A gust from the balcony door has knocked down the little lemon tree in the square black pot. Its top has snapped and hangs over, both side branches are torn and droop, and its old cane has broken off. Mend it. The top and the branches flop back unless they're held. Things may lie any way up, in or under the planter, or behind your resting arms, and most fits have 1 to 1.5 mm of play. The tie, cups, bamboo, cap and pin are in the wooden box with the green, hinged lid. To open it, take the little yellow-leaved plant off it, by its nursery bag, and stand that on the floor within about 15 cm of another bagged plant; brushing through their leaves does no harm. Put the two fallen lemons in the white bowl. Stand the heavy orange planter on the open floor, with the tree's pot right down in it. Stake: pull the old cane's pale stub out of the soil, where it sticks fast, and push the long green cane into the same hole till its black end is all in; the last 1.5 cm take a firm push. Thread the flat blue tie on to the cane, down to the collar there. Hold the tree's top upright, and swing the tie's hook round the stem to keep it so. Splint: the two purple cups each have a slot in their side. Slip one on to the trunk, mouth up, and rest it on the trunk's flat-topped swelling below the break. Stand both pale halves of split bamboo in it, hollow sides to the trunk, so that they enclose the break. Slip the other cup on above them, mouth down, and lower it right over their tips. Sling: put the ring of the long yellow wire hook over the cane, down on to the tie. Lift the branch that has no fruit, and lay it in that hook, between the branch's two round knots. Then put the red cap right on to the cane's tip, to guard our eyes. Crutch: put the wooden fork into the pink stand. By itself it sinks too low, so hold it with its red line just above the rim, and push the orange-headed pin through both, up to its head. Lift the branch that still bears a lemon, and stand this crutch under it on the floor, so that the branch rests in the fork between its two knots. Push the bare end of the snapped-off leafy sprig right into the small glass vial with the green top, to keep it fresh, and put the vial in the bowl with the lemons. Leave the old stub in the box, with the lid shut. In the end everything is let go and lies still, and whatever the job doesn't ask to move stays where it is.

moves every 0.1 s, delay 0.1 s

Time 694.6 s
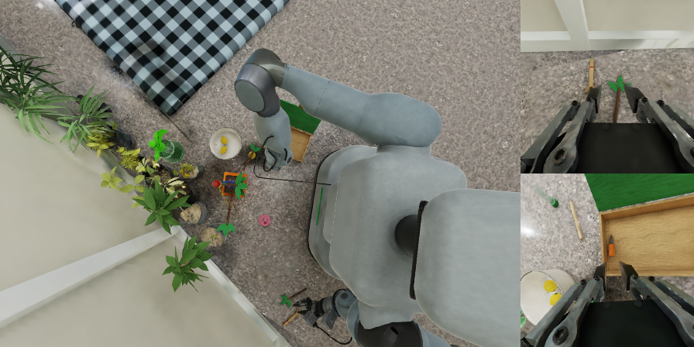C587 R514799302494594534591520463025e502646312 L542798100445573460436493577041e633666127

R500503502e496501492 L505510484499496497500
Re496499491 L505510486500496497500
R499500502 L504507487500497497500
R500500503 L502505488499497498500
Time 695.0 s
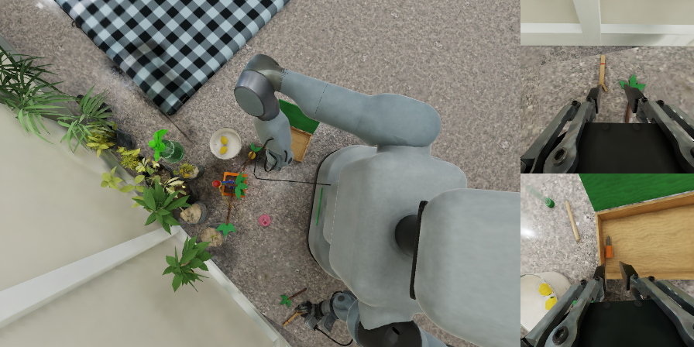C587 R515801302494594535591520463025e501648310 L545802095450575457431496572041e631669125

R500500502 L502504489
L502503492499498499500
L503503492500498498500
L501503493
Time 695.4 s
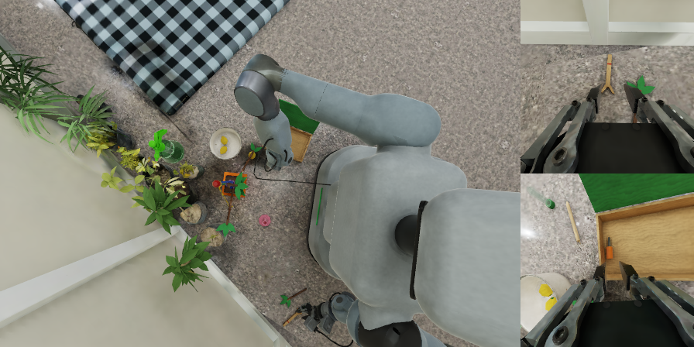C587 R515801302494593535591520463025e501648310 L547804091454576455429498570041e630670125

L501503492499498499500
L500502494
L499501497
L500500498
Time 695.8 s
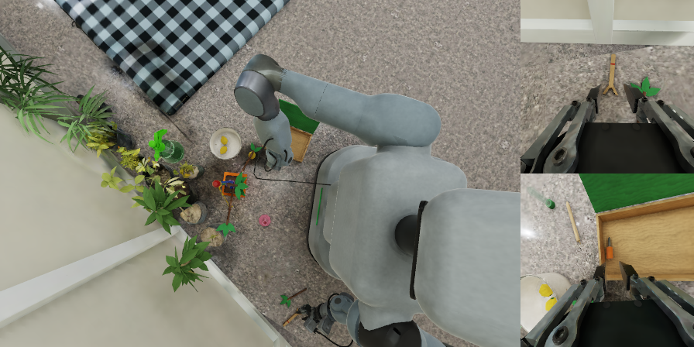C587 R515801303494593535591520463025e501648309 L547805089455576453427499569041e629671125

hold
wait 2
R499511504 L495508495500503500500
R499519508500501500500 L491515492500506500500
R500520509 L491516490500506500500
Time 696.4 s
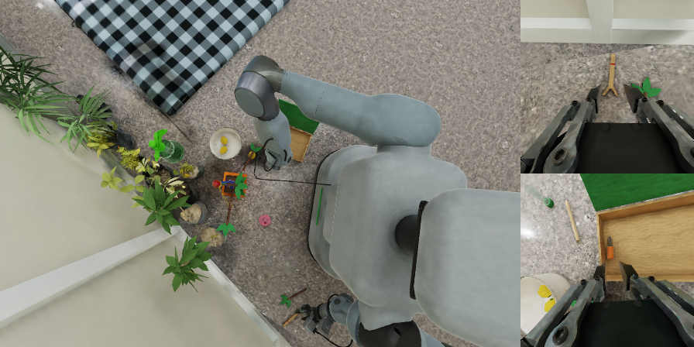C587 R514803303494594535590520462025e502650309 L546807088454576455429499570041e628672125

R500516507501501500500 L494514493500505499500
R499513506 L496512495500504499500
R500511504 L495509496
R500509503 L496507496
